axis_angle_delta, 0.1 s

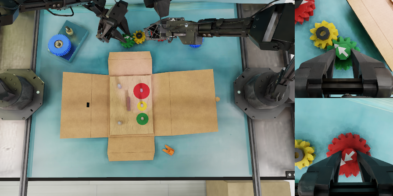R 261 -88 42, 46 12 -88, 29 -96 2, 24. L 229 54 44, -30 -56 -77, -87 49 -1, 24. Camera -160 -29 823, 18 0 -98, 0 -100 0

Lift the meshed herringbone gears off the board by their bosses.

right position: 0.4 0.3 0.1; rotation: 0.37 -0.82 0.43 0.9; gripper: 0.0
left position: 0.0 0.0 0.0; rotation: 0.60 -0.36 -0.71 0.1; gripper: 0.0
